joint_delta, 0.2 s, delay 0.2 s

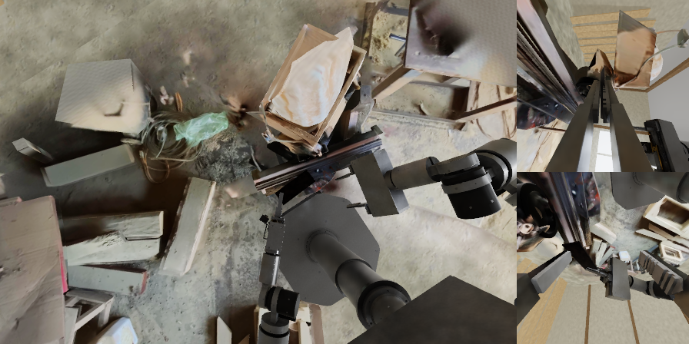R joints 155 -96 34 87 62 -93 0, 372 -75 1274, 5 46 -88, -98 21 6, 73. L joints -76 -99 132 -97 -5 9 -72, 449 77 1188, 73 -67 -12, 13 -3 99, 3. Camera 524 109 2029, 3 -2 -100, -54 -84 0

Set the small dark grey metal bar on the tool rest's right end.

R500500500500500500500498 L463541612461469529489497
